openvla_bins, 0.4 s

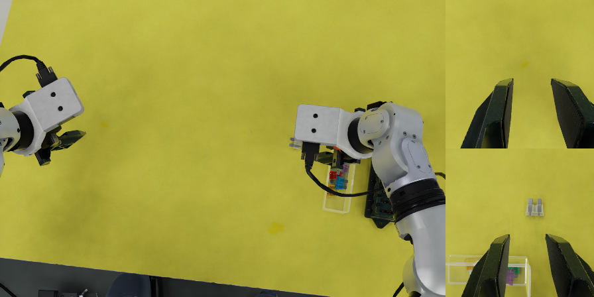R 142 -4 973, -43 13 89, 14 -97 21, 30. L -208 -35 926, 47 -11 88, 48 87 -14, 31. Camera 992, 0 -21 -98

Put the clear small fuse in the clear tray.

119 123 140 131 111 130 99 128 128 128 128 128 128 100
